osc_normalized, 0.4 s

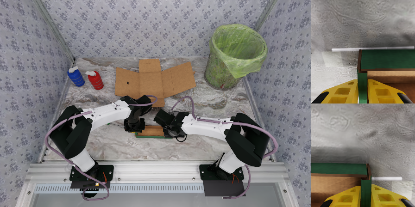R 194 -82 27, 26 1 -97, -4 -100 -2, 8. L 200 103 35, -5 0 -100, -4 -100 0, 9. Camera -112 -1 853, 50 0 -87, 0 -100 -1

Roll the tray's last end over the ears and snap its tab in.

[0.002, 0.001, 0.012, 0.000, 0.000, -0.005, 0.95, -0.001, -0.001, 0.033, 0.000, 0.000, 0.000, 0.49]
